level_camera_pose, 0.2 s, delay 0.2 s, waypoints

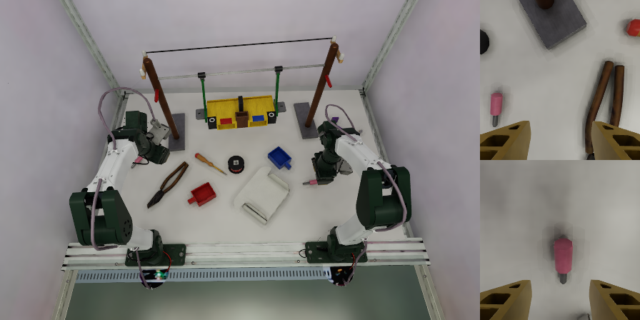R 279 885 438, -4 100 -1, 9 0 -100, 39. L -309 821 499, 5 92 38, 90 12 -41, 43. Camera 950, -1 87 50, 100 1 0
R570721359496600499509500400039 L423705375505592538590512459043

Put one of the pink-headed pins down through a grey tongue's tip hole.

L406713373504600504584499446044
